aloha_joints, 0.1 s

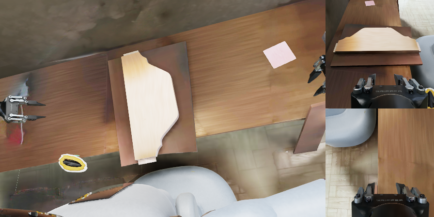R joints 31 11 -79 63 19 17 -87, 335 -576 179, -21 25 -95, 98 0 -22, 49. L joints 12 -14 18 -79 -32 -2 87, 422 349 263, 0 -67 -74, -100 -1 0, 44. Camera 108 -228 1021, 29 17 -94, -14 -97 -21
[0.215, -0.249, 0.323, -1.386, -0.567, -0.027, 1.514, 0.42, 0.533, 0.198, -1.375, 1.099, 0.338, 0.300, -1.526, 0.47]

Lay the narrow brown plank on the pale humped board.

[0.215, -0.249, 0.323, -1.386, -0.567, -0.027, 1.514, 0.42, 0.498, 0.185, -1.402, 1.074, 0.310, 0.345, -1.499, 0.48]
